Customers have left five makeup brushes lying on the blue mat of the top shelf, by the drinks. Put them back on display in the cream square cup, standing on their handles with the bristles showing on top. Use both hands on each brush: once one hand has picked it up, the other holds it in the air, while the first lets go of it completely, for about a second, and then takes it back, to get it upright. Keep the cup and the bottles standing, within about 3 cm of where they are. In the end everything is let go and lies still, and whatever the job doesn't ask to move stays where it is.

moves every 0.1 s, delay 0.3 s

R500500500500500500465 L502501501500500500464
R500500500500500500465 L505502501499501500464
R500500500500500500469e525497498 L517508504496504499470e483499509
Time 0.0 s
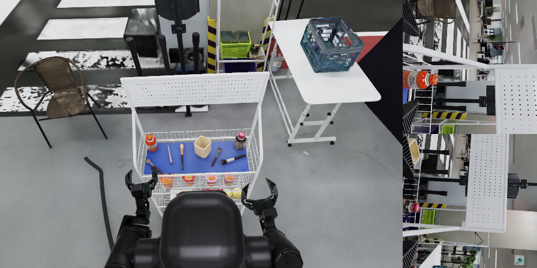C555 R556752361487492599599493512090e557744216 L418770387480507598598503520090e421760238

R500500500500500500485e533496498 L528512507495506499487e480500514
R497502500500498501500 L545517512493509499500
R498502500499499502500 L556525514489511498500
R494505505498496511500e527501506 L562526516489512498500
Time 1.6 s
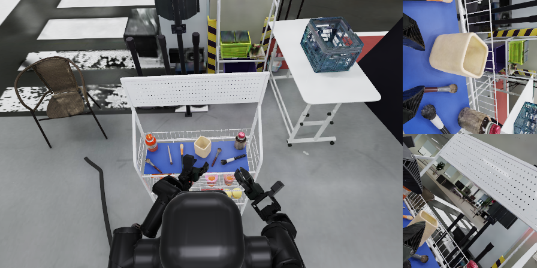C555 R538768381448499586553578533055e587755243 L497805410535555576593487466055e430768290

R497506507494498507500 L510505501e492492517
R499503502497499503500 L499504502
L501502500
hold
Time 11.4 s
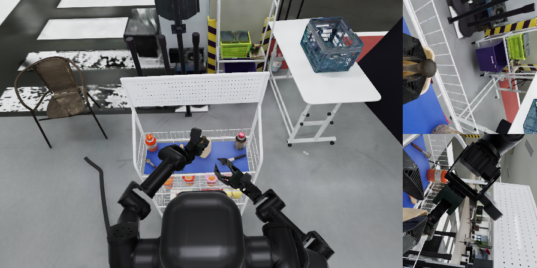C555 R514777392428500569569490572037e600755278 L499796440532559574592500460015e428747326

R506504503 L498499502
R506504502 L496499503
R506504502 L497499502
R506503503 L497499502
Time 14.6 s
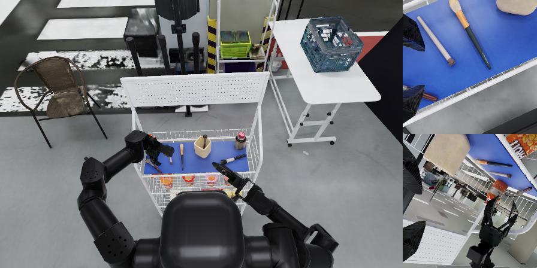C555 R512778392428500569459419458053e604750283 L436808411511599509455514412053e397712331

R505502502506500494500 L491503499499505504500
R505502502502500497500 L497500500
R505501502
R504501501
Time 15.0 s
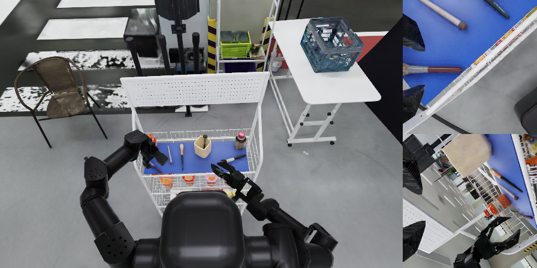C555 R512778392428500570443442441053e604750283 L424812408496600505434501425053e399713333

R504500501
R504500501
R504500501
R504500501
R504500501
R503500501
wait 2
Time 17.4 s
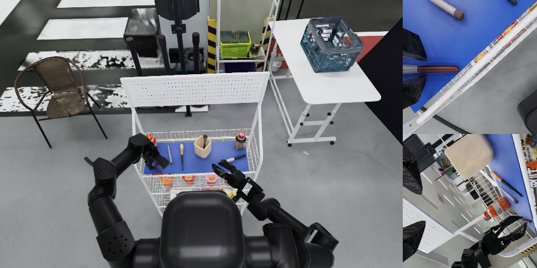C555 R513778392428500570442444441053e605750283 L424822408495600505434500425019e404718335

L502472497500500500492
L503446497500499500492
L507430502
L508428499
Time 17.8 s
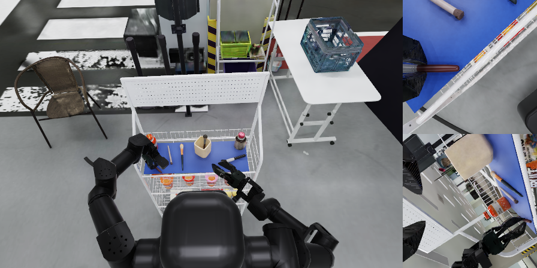C555 R513778392428500570442444441053e605750283 L423821407494600504433499425009e403716334

L507443499501500498492e482484490
L508458499502499497492e488492492
L519482492501491491492
L531494487500484486492
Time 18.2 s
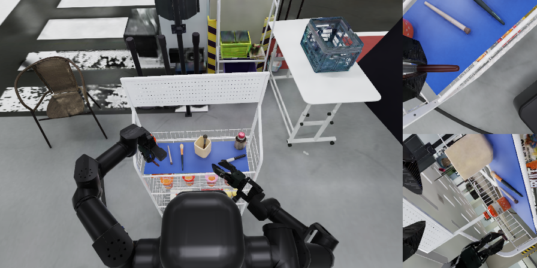C555 R513778392428500570442444441053e605750283 L425795406494600504434499425009e394706330

L545501482500476479492
R499500500 L555500480500470474492
R496500504 L559500482500469473492
R493500507 L561500486500468472492
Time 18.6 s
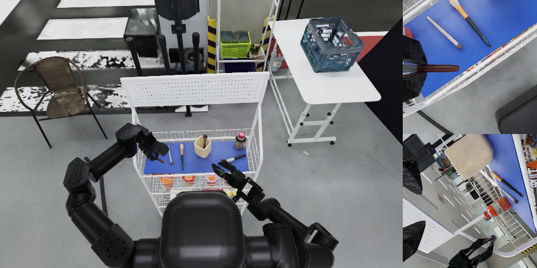C555 R513778392428500570442444441053e605750283 L435787403509599506450510414009e388706326

R489499510 L559499491500468472492
R487499511 L557499496500468473492e503540485
R486498512 L558499502500468473492e511550486
R486499512 L560500504499468472492
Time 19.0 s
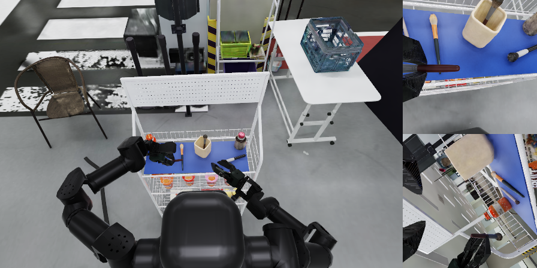C555 R512778394428500570442444441053e603751285 L460787399543588521504521402009e384714319

R487499512 L550500508499472475492
R487500512 L542501509499476479492
R490500508 L525501508500484487492
R493500504 L511502503499493493492
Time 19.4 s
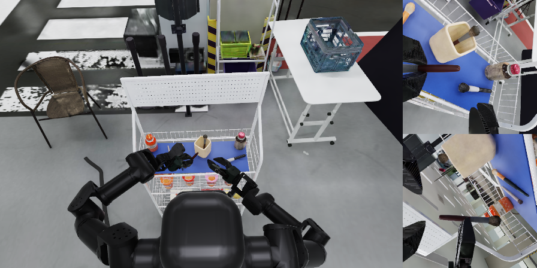C555 R507778399428500570442444441053e599753289 L484787402558566548555511417009e389732314

R496500502 L501500505500496497492
R497499500 L500499503
R498500500 L499500501
R497500499 L498500501
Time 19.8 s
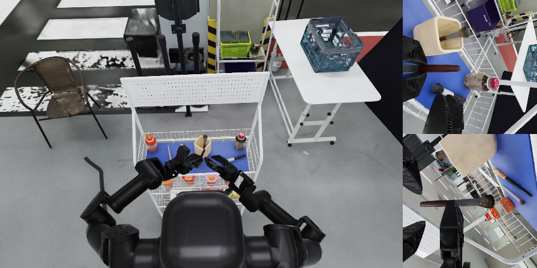C555 R504778402429500570442444441053e597755291 L494787405558556559571500429009e396743310

R497500499
R497500499 L498499501
R497500499 L499499501
R497500499
L498500501
L498500501
hold
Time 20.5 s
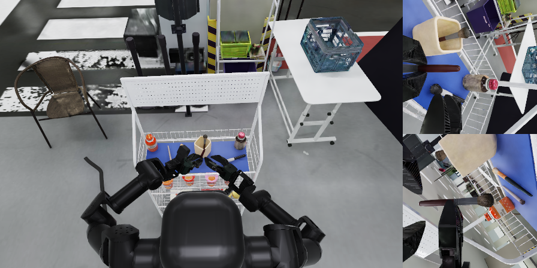C555 R504778402428500570442444441053e597755291 L494787405558556559571500430009e396744310

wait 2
R495499507501500499476
R490500513502500498476
R487501518502501498482
R485502521502501498494
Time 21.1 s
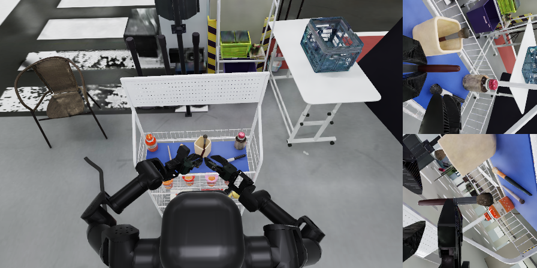C555 R503778402428500570442444440051e596755292 L494787405558556559572500430009e396744310

R490501514
R497502507
R499503503499500500470
R498501502500500500470
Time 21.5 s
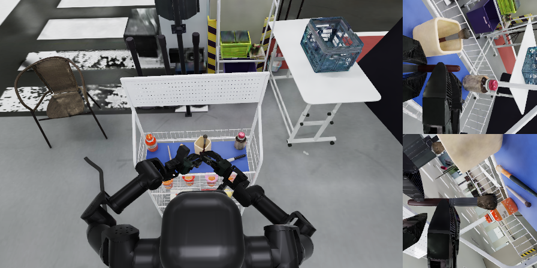C555 R496777409429499570441448439031e590757297 L494787405558556560572500430009e396744310

R500501501500500500480
R500501500500500500494
R500501500500500500494 L500499499500501500539
R500501500499500501494 L499498498500501500539
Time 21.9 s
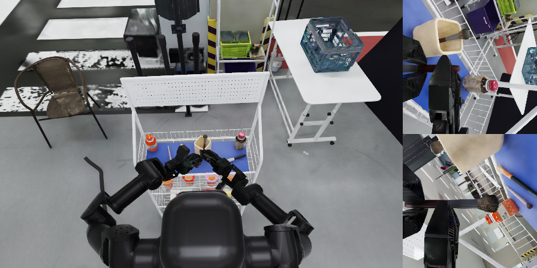C555 R495778410429500570440448439007e588757299 L494787405558556560572500430009e396744310

R501501500483500518494 L491488492502500498533
R501500500468500534494 L485478486504500495514
R501499500459500543494 L483465484513500487505
R502500501455500547494 L486455482520500480500
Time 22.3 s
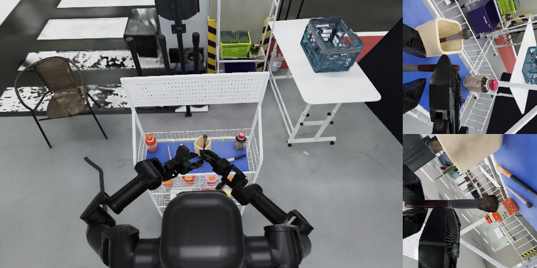C555 R495778410429500570444440443007e588758298 L493786404558555560571500430038e394743308

R503501501473500529494 L492480484510501488500
R503502501471501531494 L500483493510501487500
R503503501458501543494 L503465503519500480500
R503503500472500529494 L500486499510500488500
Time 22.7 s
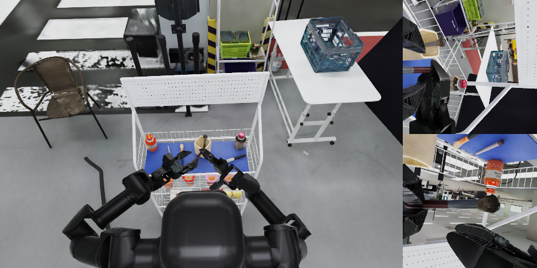C555 R495777410428500570492401491007e584760296 L487771399566531569572501430048e384741294

R504504500473501528494 L506499507503500495500
R504502501459501542494e475512484 L515492516505500495500e523520507
R502504500473501528494 L513495512503500497492e519516505
R503502500491501510494 L504500506501499499492
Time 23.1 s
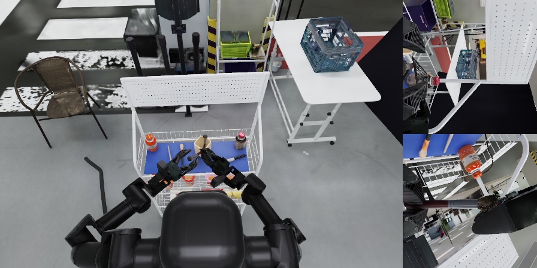C555 R495777410428500570537415538007e579763293 L488762399570505571571500430048e386746288

R503501501497501503494 L501501504500500500460
R502501501 L503502502500500500460
R502501501e507497503 L502501501500500500469
R502501500e507497503 L502501500500500500489
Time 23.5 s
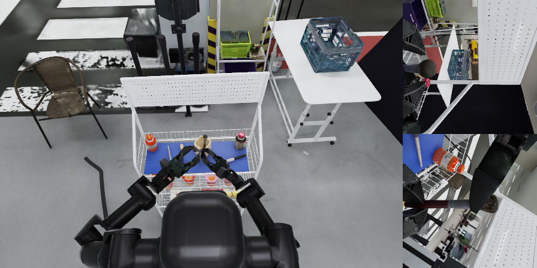C555 R495777410428500570560448561007e573766289 L491760403570500572572500430037e392751290

L501501500500500500489
L501501500500500500489
hold
hold
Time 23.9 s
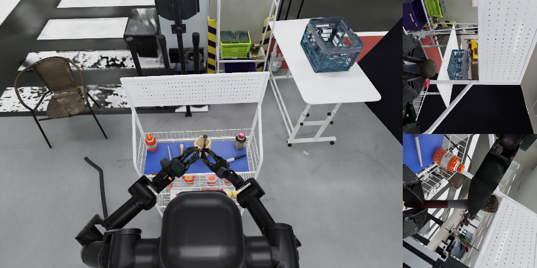C555 R495777410429500570560448561007e574766290 L492760403570499572572500430012e392751291

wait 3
R501501499500500500529
R503500498500500500529
R512500488500500500524
R521500478500500500509
R527501473 L501503513495501504490
R527499472 L502506525491502508490
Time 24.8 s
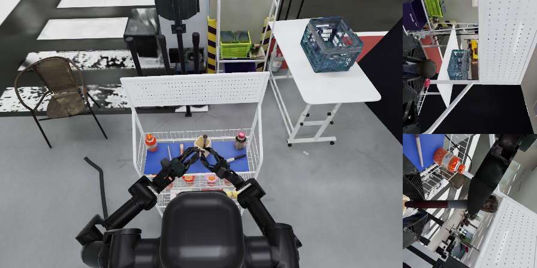C555 R496777409429500570560448561030e576765288 L492760403570499572572500430012e393751291

R527500472 L502503538490502511490
R526500472 L502507545487503513490
R518500482 L502507548486503514490
R510499491 L501507550486502514490
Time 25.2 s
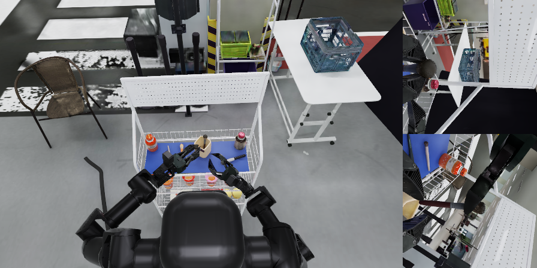C555 R507778398429500570560448561035e584764278 L492764410570513570570498429012e394749298

R504498497 L502509537490502510490
R503500499 L500512525494501506490
L499528511496500503490
L502534503
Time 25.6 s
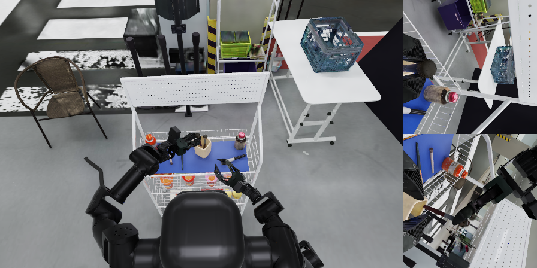C555 R514778392429500570560448561035e589762272 L493768428569539561568496427013e401742317

L502540498
L503540498
L502535499
L502533498
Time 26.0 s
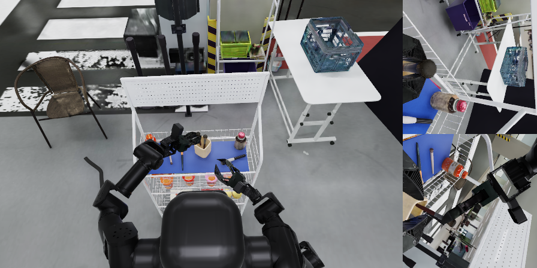C555 R514778392429500570560448561035e590761272 L493778433567544560568496427013e407741322

L501522499
L500513498
L500505500500500500514
L501505499500501500514e505505498
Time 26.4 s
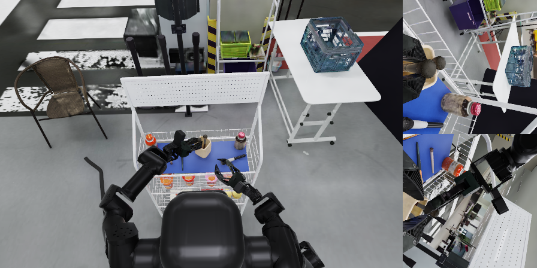C555 R514778392429500570560448561035e590761272 L494792433567545559568496427013e411745321

L501503499500501500512e504504498
L499501499499499499505
hold
hold
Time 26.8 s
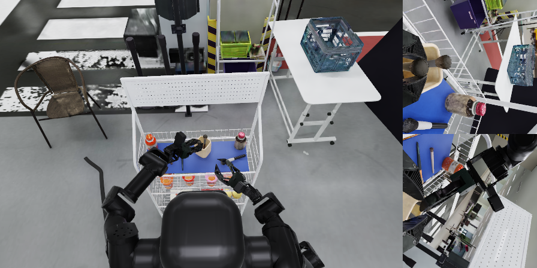C555 R514778392429500570560448561035e590761272 L495795433567545559567496426022e413746321

hold
hold
hold
hold
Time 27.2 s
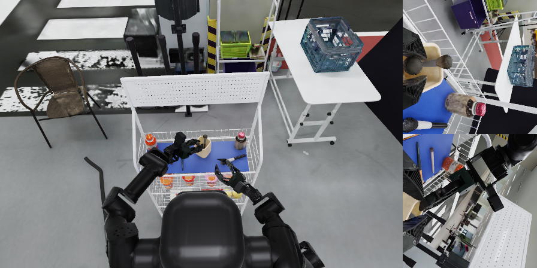C555 R514778392429500570560448561035e590761272 L495795433567545559568495427025e413747320

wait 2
R500499500503500496519 L496495497
R499499500507500493519 L492491494
R498496500516500484513 L486486490
R498497501523500476505 L483483486500500501500
R498494501525499474500 L472493487493490503500
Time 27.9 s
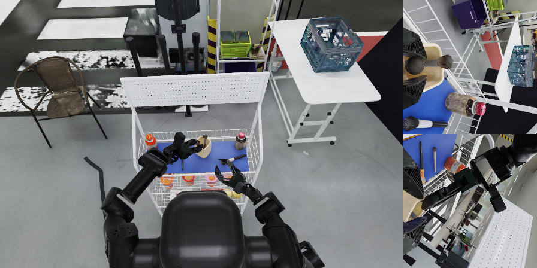C555 R514778392429500570558444559045e590761272 L493794432567545559568495427025e411746319

R497494501525499474500 L465503488487481505500
R497492501525499474500 L460516489483474508529
R496493500525499474500 L456524494480469509529
R497492501526500474500 L457527493478467508521
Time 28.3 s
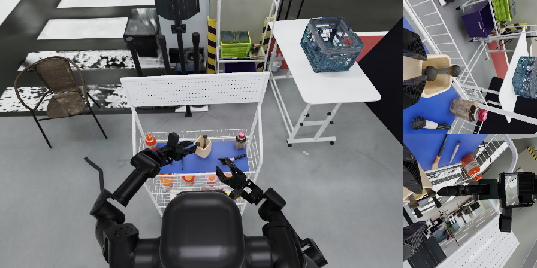C555 R514777392429500571533412533054e593759274 L483791427558552562576492436025e404746315

R496492500526500474500 L453528495477466508508
R496492500525499474500 L455529495477467508500
R496492500525499474500 L456529496478468508500e544499519
R497493500518500482500 L472520497485478504500
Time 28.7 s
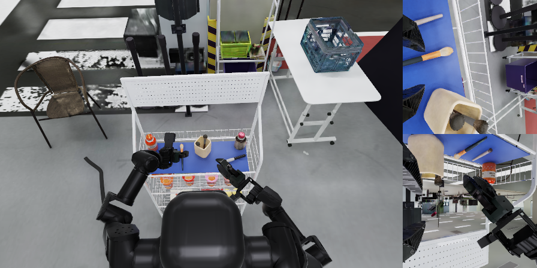C555 R514776392429500570494400494054e597757275 L463802423519577560598490481052e411749316

R497495499511500491500 L486512497492488501500
R498497500505500496500 L493505500497494501500
hold
R498498500
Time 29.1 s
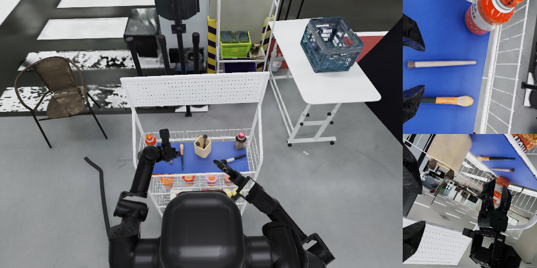C555 R513774392429500570465413464054e599756276 L448812420492591540598499521053e425750322

R498498499
R498498499
hold
hold
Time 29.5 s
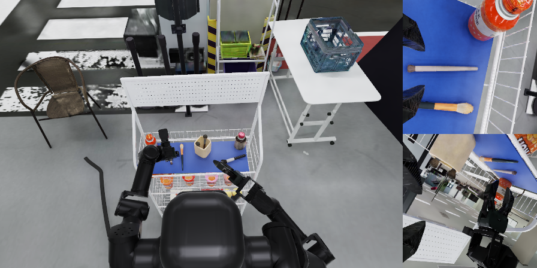C555 R513774393429500570463415463054e599756276 L447813420490592538597500524054e426750323

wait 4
L500507499500500500475
L500514498500500500475
L500520496499501500481
L499522497499500500493
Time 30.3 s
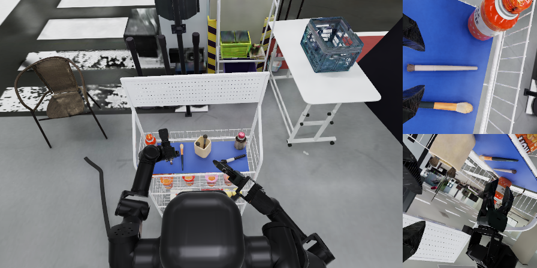C555 R513773392429500570463415462054e599756276 L447813420490592539597500524051e426750323

L498517498
L500513497e492498500
L500508499500501500492e490497501
L497507499500501501492
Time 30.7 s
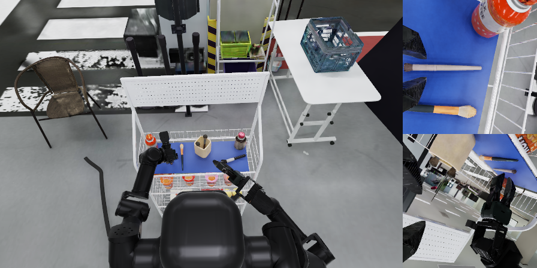C555 R513773392429500570463415462054e599756276 L447819420491592538597500524030e426750322

L500505499500500500473
L499504499500500500477
L500503499500501500487
L500501498499501500492
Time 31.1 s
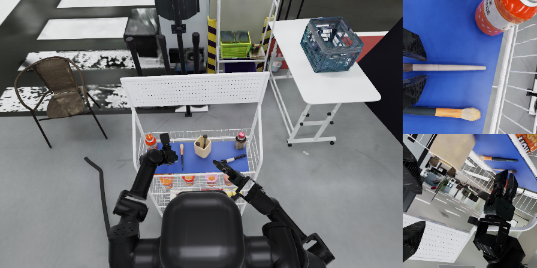C555 R513773392429500570463415462054e599756276 L447822420491592538597500524019e424750323

L500491498499500501492
R500500501 L500481498500500501492e491495502
R497500504 L513466497505508498492e482500494
R494500507 L519458493509515498492
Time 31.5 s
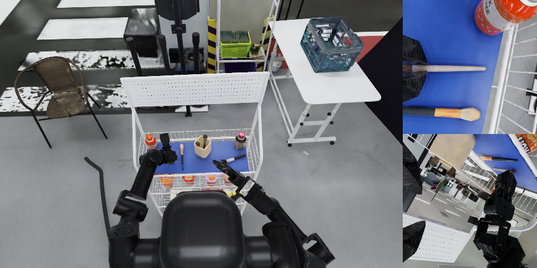C555 R513773392429500570463415462054e599756276 L447822420490592538597500524009e424750322

R490500511 L540452484515526495492
R489501513 L552448479520534494492
R488500513 L557453474521536495492
R488500513 L559459472521536495492
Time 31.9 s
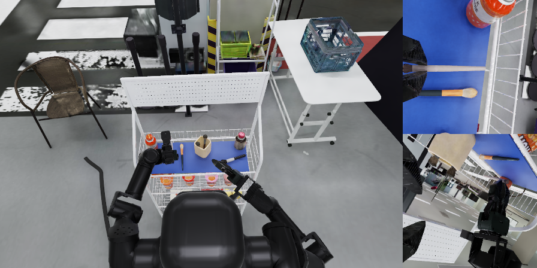C555 R511773394429500570463415462054e597757277 L454808418500588547600495509009e417750319

R488500513 L558462471520536494492
R490501513 L556464470519535494492
R493501509 L538476478513524497492
R496501505 L522488485507514499492
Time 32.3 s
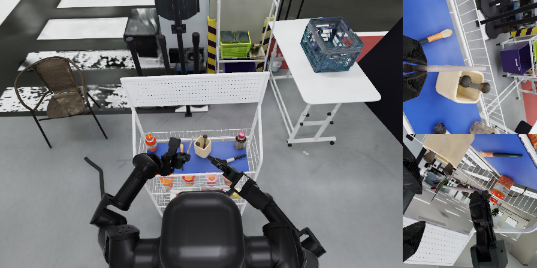C555 R506773399429500570463415462054e593759282 L477788410536569563590494456009e403749311

R498501502 L510495493503506499492
L503500496
L501501497
L501501498
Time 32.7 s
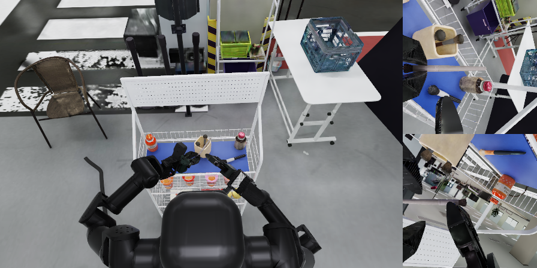C555 R503773402429500570463415462054e591760285 L491779404557556560572500431009e396744308

L500501498
L500501498
L500501498
L500501498
L500501498
L500501498
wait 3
R496499507500500500477
R491499514500500500477
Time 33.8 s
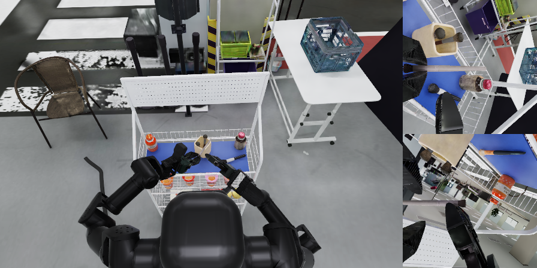C555 R503773402429500570463415462054e590760285 L491779403558556560572500430009e395744308

R487498519500500501483
R485499522499500501494
R490500515
R496500506
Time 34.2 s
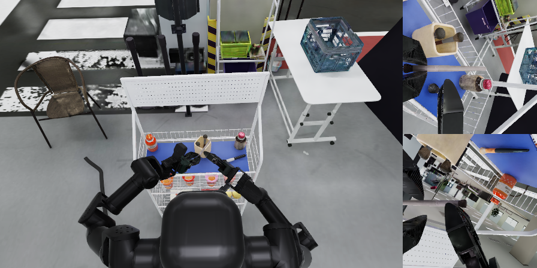C555 R500773406429500570463415462035e588761288 L491779403558556560572500430009e395744308

R498502502500500499469
R497500502500499500469
R499499501500500500479
R500500501500500500495
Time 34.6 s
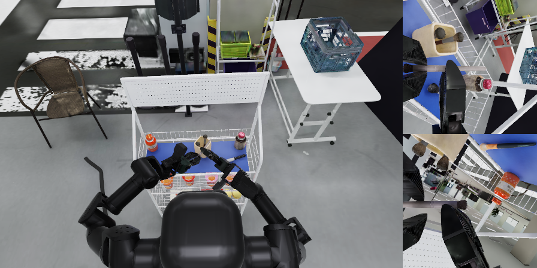C555 R497773411429500570463415463027e584761293 L491779403558556560572500430009e395744308

R500500501500500500495 L500499499500501500526
R500500500500500501495 L499498498500501500526
R501499500487501515495 L493490493502500498521
R501499500473501528495 L487483490505499495509
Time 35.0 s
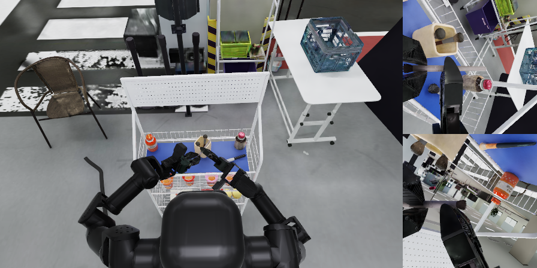C555 R496773411428500570464415463006e583761294 L491779403558556560572500430011e394744307

R502502500466500536495 L489476493513499487500
R503501501462500541495 L495473496520500480500
R503504501460500541495 L504483501520500478500
R503503501460501541495 L511489510519500478500
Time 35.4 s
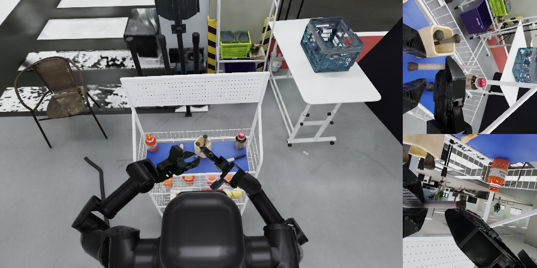C555 R495772411428500570490401489006e580763293 L489773400562547563572500430034e391744302

R502503500462501540495 L517498516512499485500
R502502500463501539495 L518504521505499493500
R502500500478501523495e501501495 L512499515503500497492
R502498499493500508495e517497502 L503500508501499500492
